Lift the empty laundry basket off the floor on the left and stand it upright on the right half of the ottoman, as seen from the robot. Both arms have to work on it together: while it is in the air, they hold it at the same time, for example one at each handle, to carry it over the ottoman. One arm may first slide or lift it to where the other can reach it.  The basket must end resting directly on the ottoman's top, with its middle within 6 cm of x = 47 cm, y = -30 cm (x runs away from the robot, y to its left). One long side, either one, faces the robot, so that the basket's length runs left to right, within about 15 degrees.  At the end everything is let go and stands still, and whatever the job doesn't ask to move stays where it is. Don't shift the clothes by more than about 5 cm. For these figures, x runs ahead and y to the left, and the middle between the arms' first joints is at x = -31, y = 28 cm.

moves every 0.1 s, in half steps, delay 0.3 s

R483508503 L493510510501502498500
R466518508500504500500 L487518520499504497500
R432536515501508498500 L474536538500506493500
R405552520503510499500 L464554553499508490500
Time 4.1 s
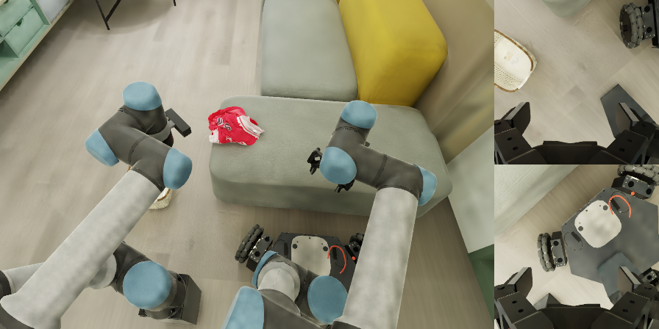C557 R567687354499600496571498429085 L444682366500600503567502426085

R367572529503514499500 L451576573499512487500
R341586536504518498500 L439592587500514486500
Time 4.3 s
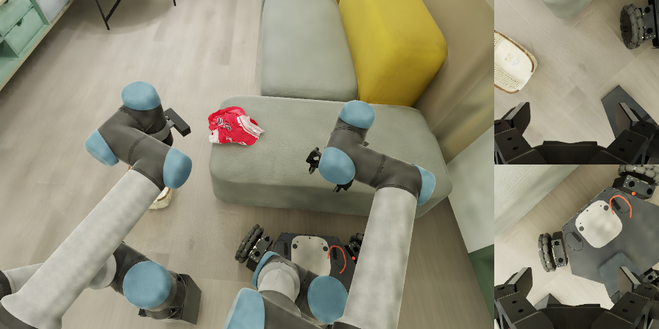C557 R564688355499600497570498429085 L443682368501600503567502426085

R320598538504520498500 L431604599499516483500
R307604539504520498500 L425610604501516481500
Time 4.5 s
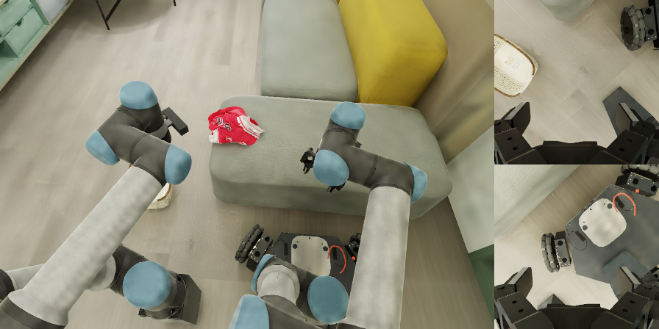C557 R556692357500600498568498426085 L441687373504600504565500424085

R303610539504520498500 L423614607501516481500
R299612538504522498500 L423616607502518479500
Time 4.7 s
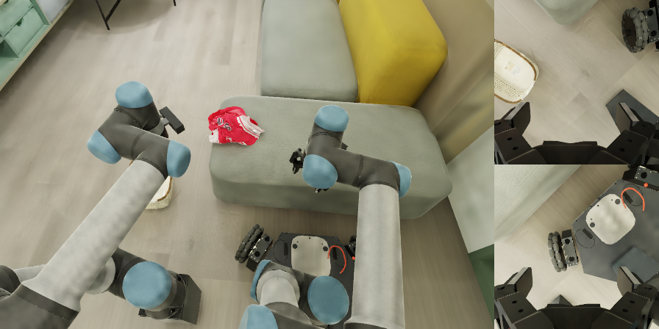C557 R546697360500600499565499424085 L437692379507600504562498422085

R299614538504522498500 L423618607502518479500
R300614537504522498500 L422618609502518479500
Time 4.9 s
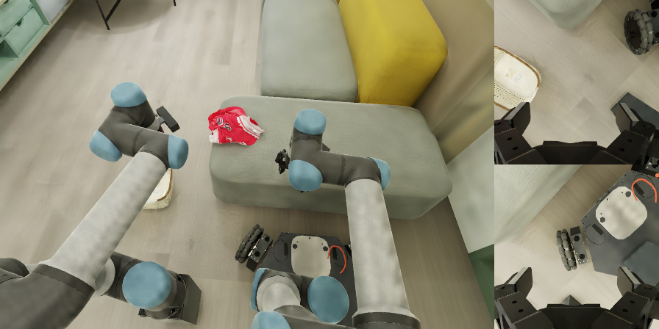C557 R534703363501600500561499421085 L432699386512599504559496420085

R300616537502522497500 L424618610502518479500
R301616538502522497500 L424620610502518479500
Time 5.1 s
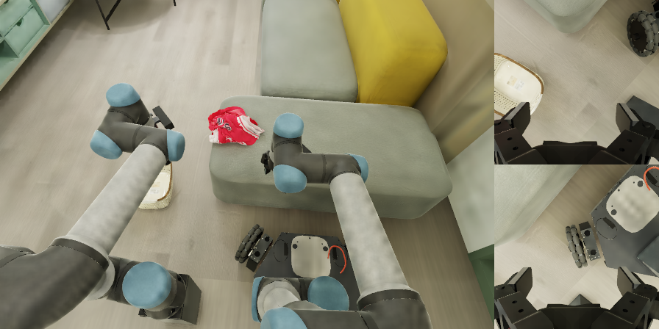C557 R525708365501600501559500419085 L429704391515599503557494418085

R301616538505520496500 L424620610501518481500
R302618540505520496500 L425622609501516481500
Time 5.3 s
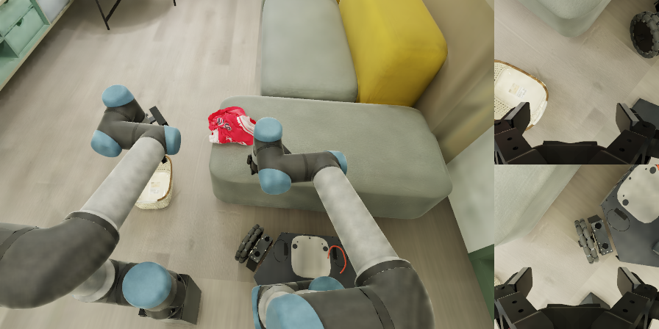C557 R510716368502600501554500416085 L423713399520598503552492415085

R302620540505520496500 L425622609501516481500
R303620539505520496500 L425624609502516479500
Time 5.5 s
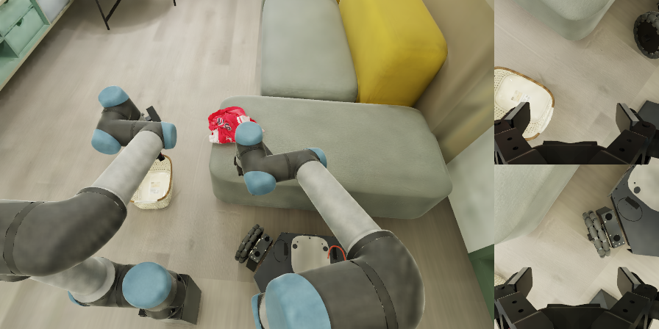C557 R501721370502600502551500414085 L420718404523597503550490414085

R305622540505522496500 L426626607502518479500
R306624538505522496500 L426628607502518479500
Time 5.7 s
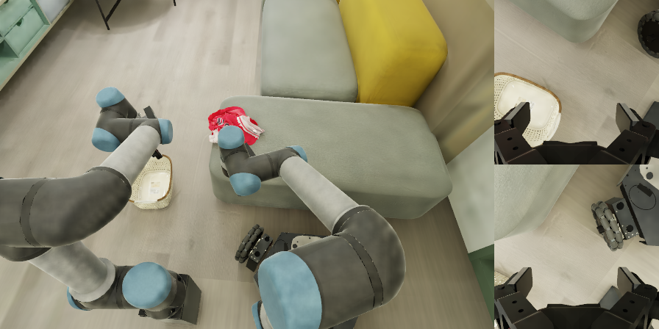C557 R486730374503600503546501411085 L415726413528596502545488412085

R307626539505522496500 L427630605502518479500
R307628539504520498500 L427632605501516481500
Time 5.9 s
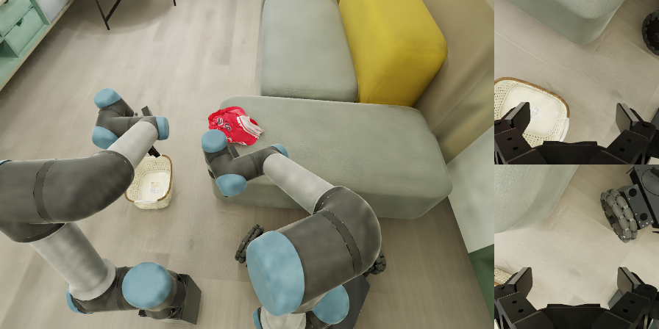C557 R474737376504600504542502409085 L410734419532595501542487410085

R310630539504520498500 L428634604501516481500
R310630539504520498500 L428636604501516481500
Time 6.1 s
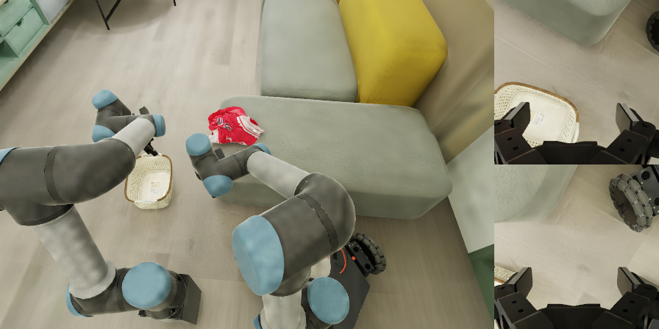C557 R466742378505600505539503408085 L407739424535594500538486409085

R313632538505520496500 L428638601501516481500
R313634538505520496500 L429640599501516481500
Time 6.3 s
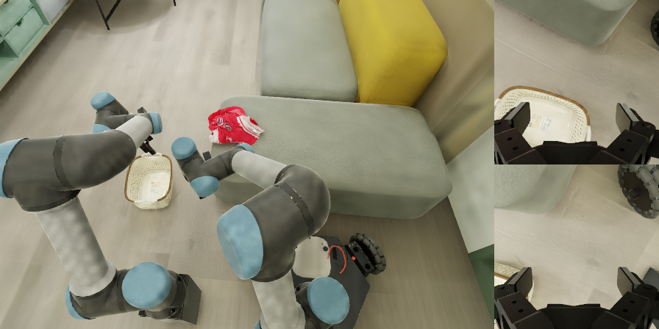C557 R454750381506600506535503406085 L403747431539592500535485407085

R316638538505520496500 L429642599501516481500
R316640538505520496500 L430644597499516480500
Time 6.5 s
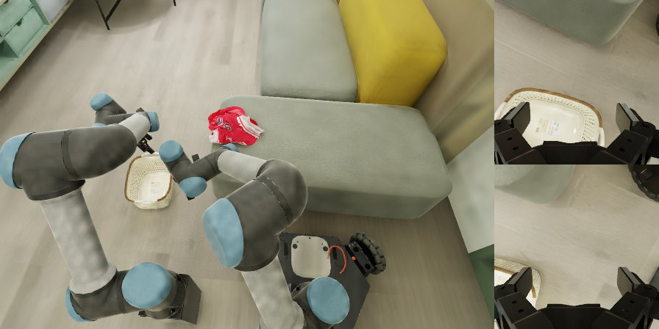C557 R443757384506600506531504405085 L398755437542591499531484406085

R319642537502520497500 L433646597499516480500
R321644537502520497500 L434650595499516480500
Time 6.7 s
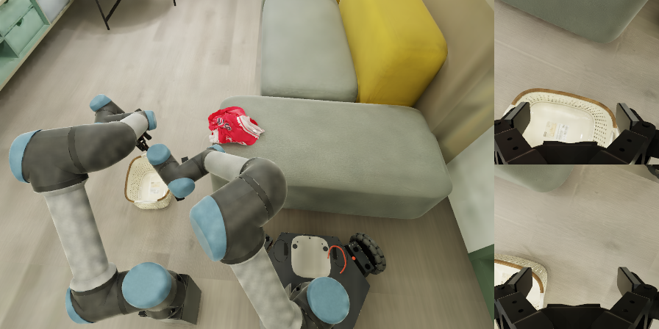C557 R431765387507599507527505404085 L394763444546589498527484405085

R322646535502520497500 L435652594501516481500
R325648534503520495500 L433654592501516481500
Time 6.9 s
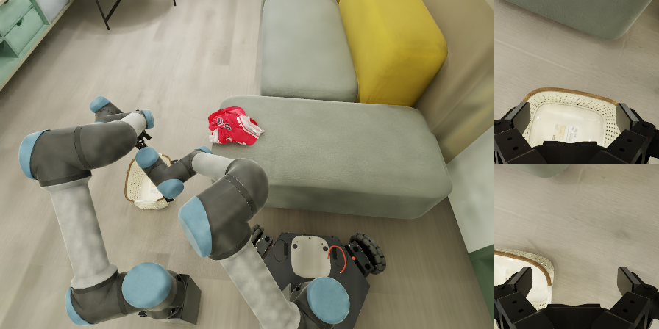C557 R417775390508599508522506403085 L389773452550587496522483404085

R337640531503518495500 L438646586499514483500
R350634530503516495500 L443638577499514483500
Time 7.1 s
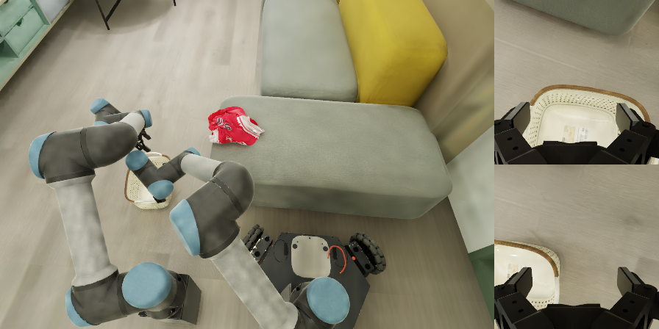C557 R406783393509599508518507402085 L385782458553585494518482403085

R376614523502514497500 L453618563500512486500
R398598519502512497500 L461600551499510487500
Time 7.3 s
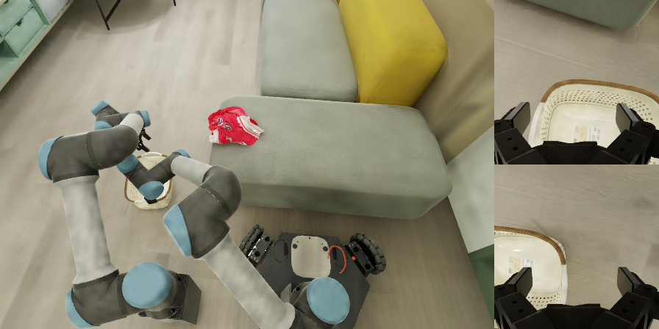C557 R398790395510599509515507401085 L382788463555583493515482403085

R433570510501508498500 L474572531498506492500
R460546502 L484548516499504494500
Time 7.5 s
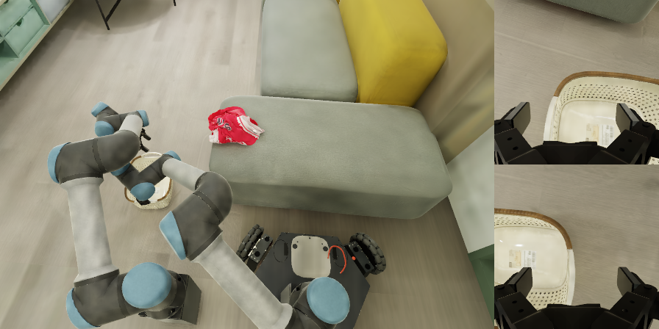C557 R389797397511599509511508401085 L379796468558581491511482402085

R479528498 L491530506
R493518496 L496518499
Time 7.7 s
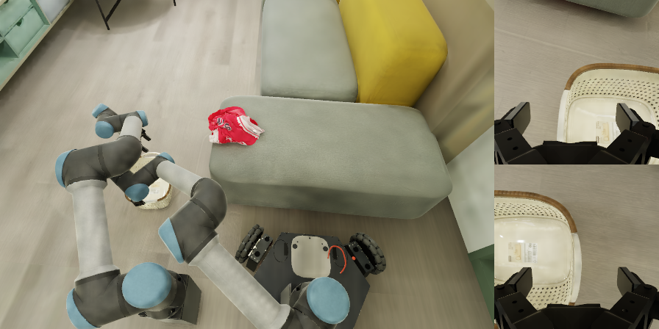C557 R382803398511599510509509401085 L376802471559580490509482402085

R498512496 L498512496
R501510496 L499510494
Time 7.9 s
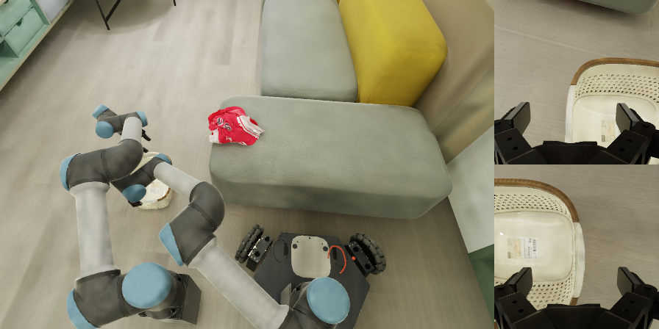C557 R381804398511599510508509401085 L375803472560579490508482402085

R501508496 L499508494
R502506497 L501506496
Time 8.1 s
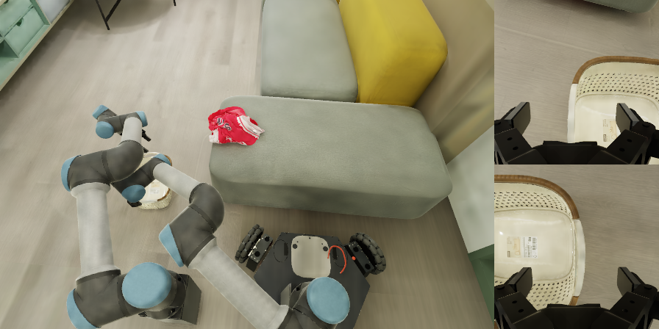C557 R380805398511599510508509401085 L375804472560579490508482402085

R501504498
hold
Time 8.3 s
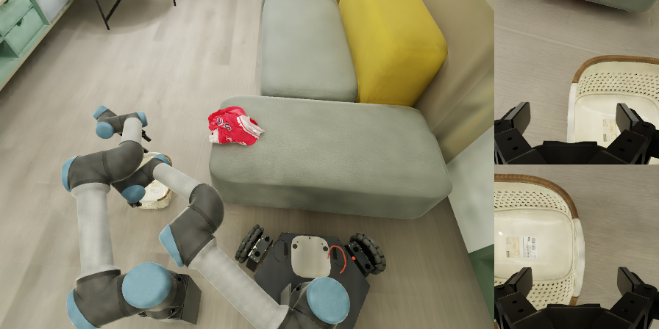C557 R380805398512599509508509401085 L375805472560579490508481402085

hold
hold
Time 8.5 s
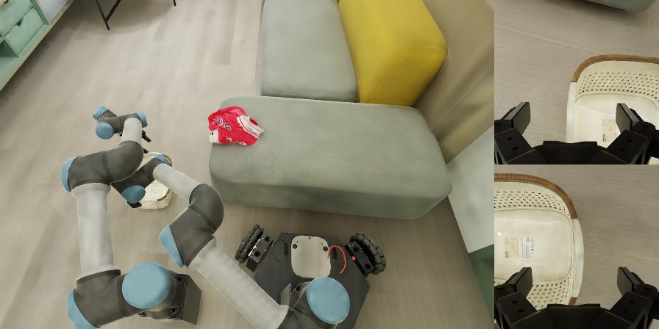C557 R381806398512599509508508401085 L375805472560579490508481402085

hold
hold
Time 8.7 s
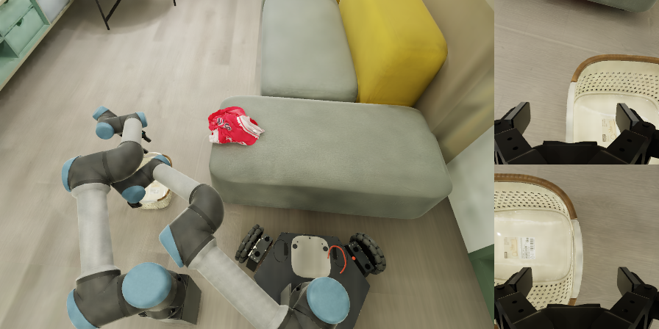C557 R381806398512599509508508401085 L375805471560579489508481402085

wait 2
L499496502
L499496502
R500512500500500500495 L501510498
R500524500500500500495 L502522494497500501500
R500548500500500500477 L502548494497500501490
R500570500498500499477 L502570494497500501490
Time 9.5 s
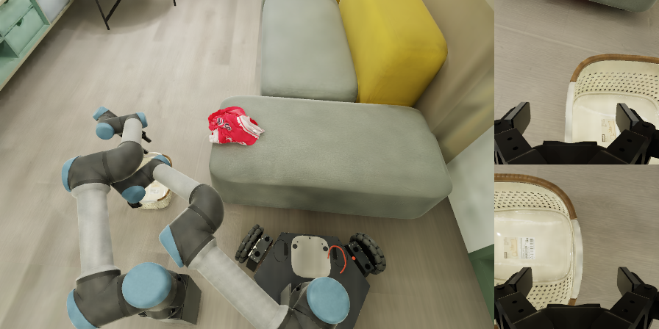C557 R381806398512599509508508401085 L375805471560579489508481402085

R500574500498500499464 L502574494497500501475
R500570500498500499465 L502572497499500502475
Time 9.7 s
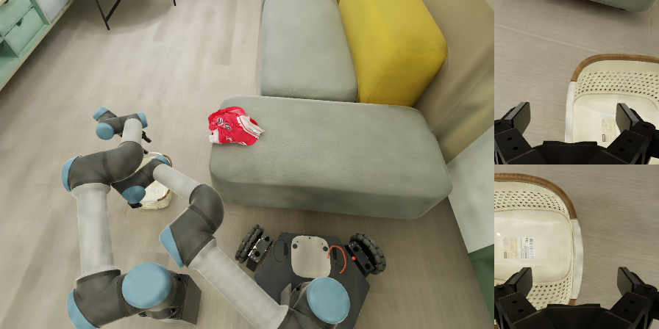C557 R381808398512599509508508401081 L375806471560579489508481402085

R501556498500500500461 L502558497500500500472
R501544498500500500468 L501546498500500500473
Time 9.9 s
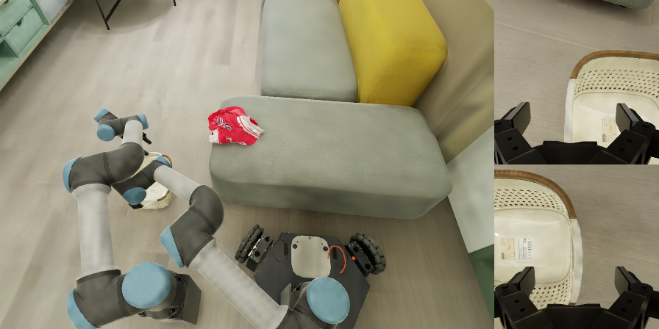C557 R380813398512599509508508401065 L375812471560579489508480402075

R501530498500500500460 L503532499500500500460
R501522498500500500460 L503524499500500500460
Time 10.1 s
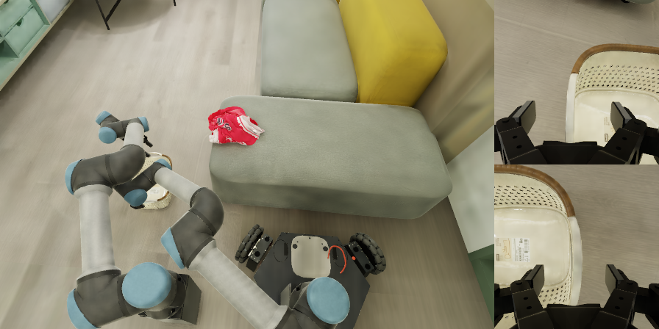C557 R380816398512599509508508401051 L375814471560579489508480402062

R501514498500500500466 L503516499500500500460
R500508500500500500470 L503512499500502500460
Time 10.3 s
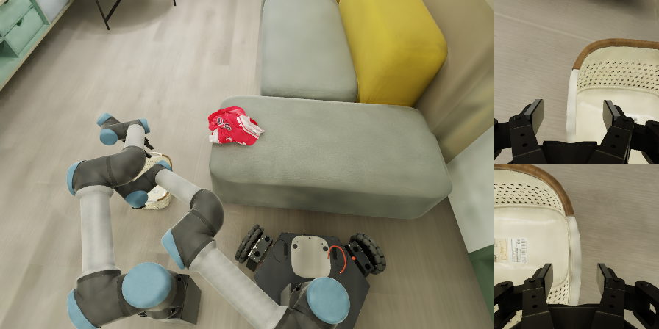C557 R380818398512599509508508401032 L375817470560579489508480402048

R500506500500500500481 L503508499500502500466
R500506500500500500489 L503508499500502500480
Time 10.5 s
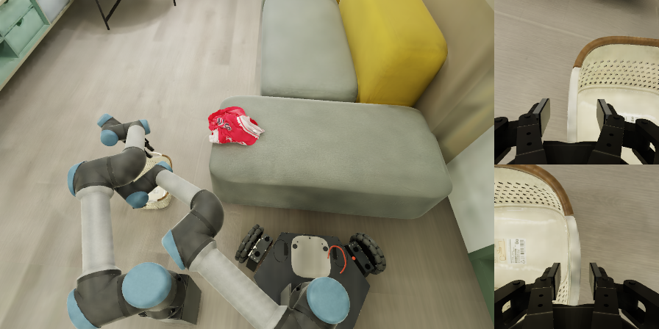C557 R381819398512599509508508401019 L375818470560579489508480402034

R501504498500500500489 L501506498498500499490
R501504498500500500489 L501506498498500499490
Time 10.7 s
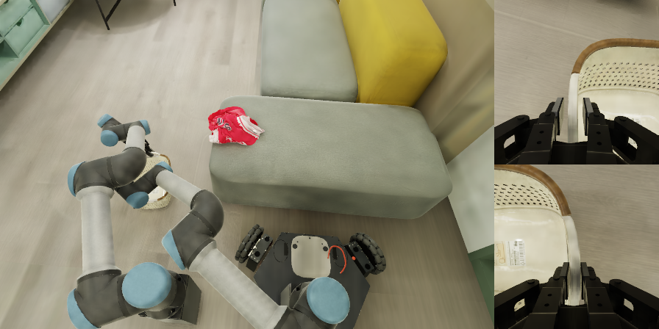C557 R380819398512599509508508401011 L375818471560579489508480402010

R501504498 L501504498498500499490
R501504498 L501504498
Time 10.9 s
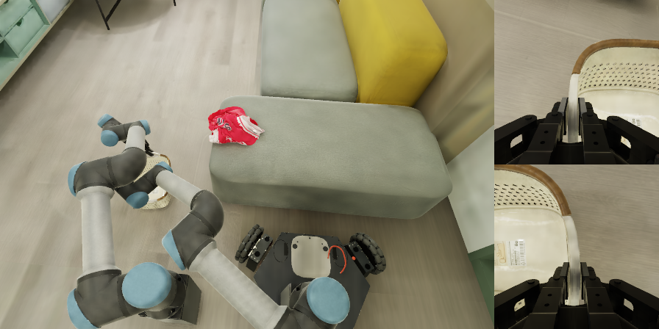C557 R380819398512599509508508401011 L375818471560579489508480402010

R501502498 L501504498
R502502497 L501504498
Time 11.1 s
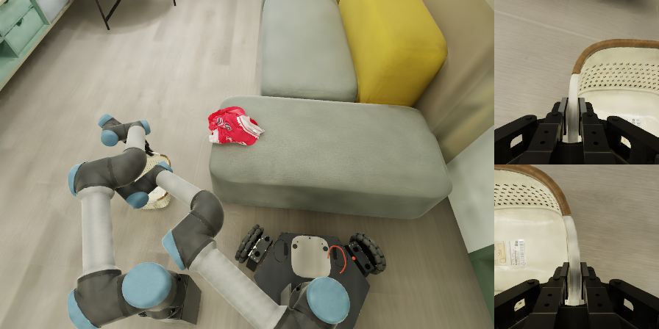C557 R380819398512599509508508401011 L375818471560579489508480402010

R502502497 L501504498
R502502497 L501504498
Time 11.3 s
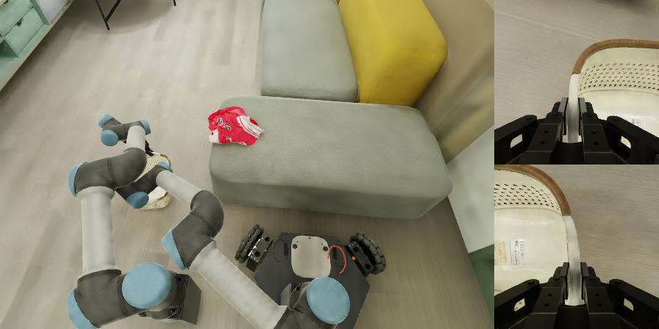C557 R380819398512599509508509401011 L375818471560579489508480402010

R502502497 L501504498
L501502498
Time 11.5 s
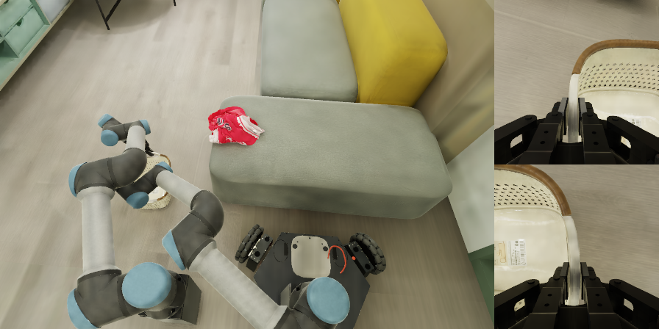C557 R380819398512599510508509401011 L375818471560579489508480402010

L501502498
hold
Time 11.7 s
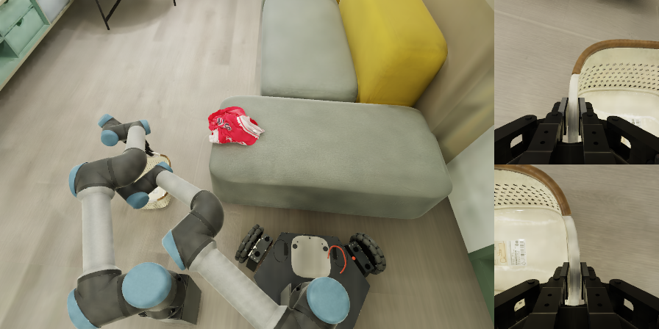C557 R380819398512599510508509401011 L375818471560579488508480402010

hold
R502490497 L501492496
R504480498 L501480496
R510454492 L503454492500498500490
R514430490498496499490 L503430488
R528394480498492499490 L504396479500492500490
R539366473500486500490 L506368470502488501490
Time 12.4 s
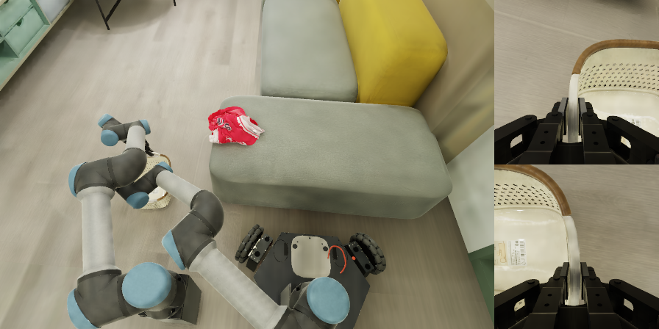C557 R381819398512599509508508401011 L376818470560579488508479402010

R563342460500480500490 L514344454502480501490
R581324451502476501490 L517326442502474501490
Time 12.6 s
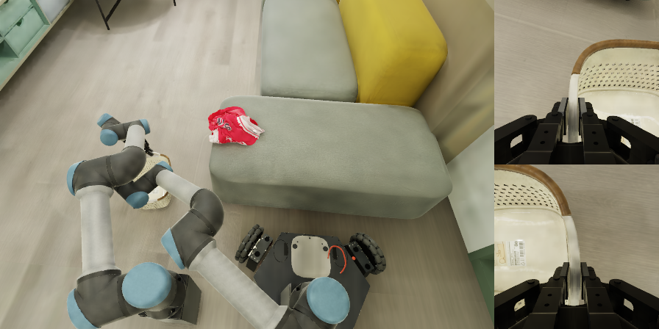C557 R382815397512599509509508401011 L376814469561579488508479403010

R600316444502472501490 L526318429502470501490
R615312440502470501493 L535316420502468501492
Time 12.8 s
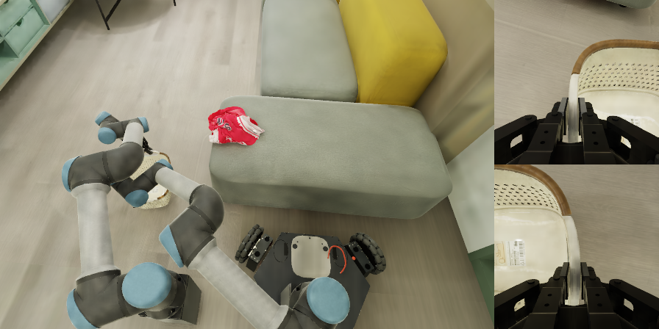C557 R385805394512599509513507401009 L377804467561579491512479403009

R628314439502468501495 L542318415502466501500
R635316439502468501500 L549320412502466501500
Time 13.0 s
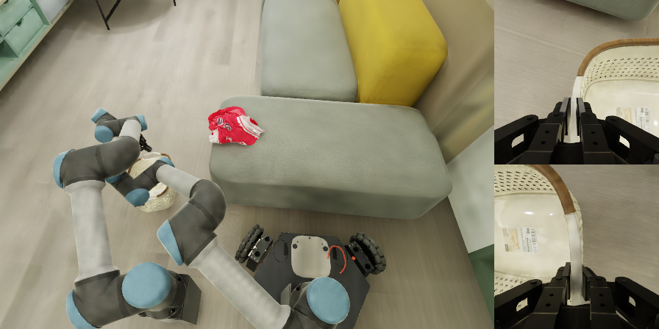C557 R389798391512599509517507402005 L378797464561579493516479404001

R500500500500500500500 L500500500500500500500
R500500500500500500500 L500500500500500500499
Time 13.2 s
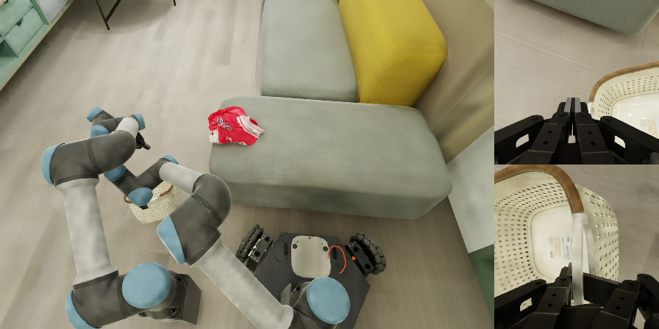C557 R398785387511599510525507404000 L381783458561579499525479405001

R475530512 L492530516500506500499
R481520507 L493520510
